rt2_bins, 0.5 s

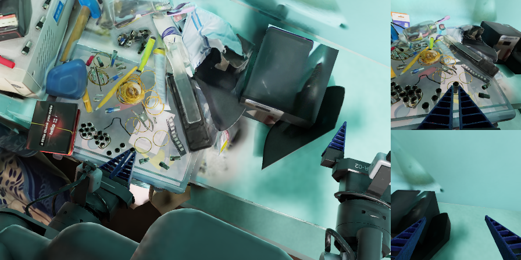R 436 -218 193, 95 15 -26, 15 -99 -1, 103. L 224 195 104, 95 -10 -30, -6 -99 16, 10. Camera 129 7 1084, 19 9 -98, 41 -91 0

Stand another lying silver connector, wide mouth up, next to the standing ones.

0 128 128 128 128 128 128 0 127 128 115 141 119 114 255
